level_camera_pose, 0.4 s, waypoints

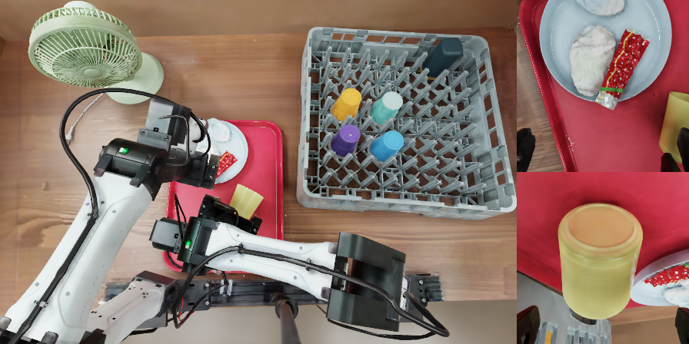R -59 684 119, 17 84 52, -91 -6 40, 84. L -148 614 208, 8 95 32, 97 0 -25, 93. Camera 783, -1 96 30, 100 1 0
R485671280517584552409494540084 L463653302508595532597500475093

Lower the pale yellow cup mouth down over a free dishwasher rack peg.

R485687280527583549411501546084 L463653302508595531597500475094
